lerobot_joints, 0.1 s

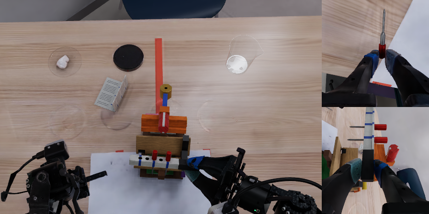R joints -9 50 -34 98 -30 0 32, 227 -54 186, 48 85 -21, 59 -13 80, 15. L joints 4 -11 0 91 -12 19 84, 205 191 44, 3 0 -100, 30 -95 1, 8. Camera 125 2 814, 33 -1 -94, -3 -100 0
{"right_j1.pos": -9.4, "right_j2.pos": 50.0, "right_j3.pos": -33.8, "right_j4.pos": 97.8, "right_j5.pos": -30.5, "right_j6.pos": 0.0, "right_j7.pos": 31.9, "right_grip.pos": 16, "left_j1.pos": 3.9, "left_j2.pos": -11.0, "left_j3.pos": 0.4, "left_j4.pos": 91.1, "left_j5.pos": -11.9, "left_j6.pos": 19.4, "left_j7.pos": 84.1, "left_grip.pos": 9}

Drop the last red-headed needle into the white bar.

{"right_j1.pos": -9.4, "right_j2.pos": 50.0, "right_j3.pos": -33.8, "right_j4.pos": 97.8, "right_j5.pos": -30.5, "right_j6.pos": 0.0, "right_j7.pos": 31.9, "right_grip.pos": 0, "left_j1.pos": 2.1, "left_j2.pos": -16.0, "left_j3.pos": 1.4, "left_j4.pos": 89.1, "left_j5.pos": -16.2, "left_j6.pos": 18.2, "left_j7.pos": 83.2, "left_grip.pos": 0}
